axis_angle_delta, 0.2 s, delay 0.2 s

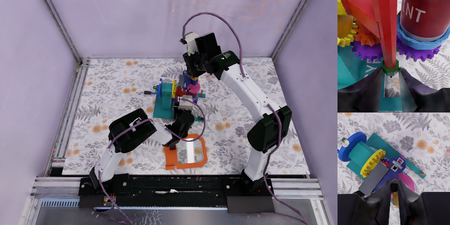R 421 -58 277, 63 41 -66, 56 -83 2, 12. L 376 -38 70, 98 -8 -16, -9 -100 -2, 22. Camera -194 15 965, 51 2 -86, 1 -100 -1

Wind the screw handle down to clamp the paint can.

right position: 1.3 -2.7 0.0; rotation: -0.67 -0.71 -0.23 1.4; gripper: 0.7
left position: 0.0 0.0 0.0; rotation: -0.76 -0.58 0.30 0.1; gripper: 0.0
